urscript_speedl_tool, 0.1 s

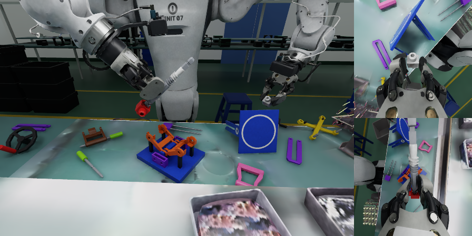R -46 139 387, 70 71 10, 8 6 -100, 16. L 336 245 572, -48 84 -24, -61 -13 78, 30. Camera 394, 0 49 87, 100 0 0

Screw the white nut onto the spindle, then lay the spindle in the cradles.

speedl(in_tool([0.008, 0.004, -0.012, -0.06, -0.13, -0.26]), a=5) # right
rq_move(255) # right
speedl(in_tool([0.065, 0.046, 0.043, -0.11, 0.25, -0.23]), a=5) # left
rq_move(255) # left
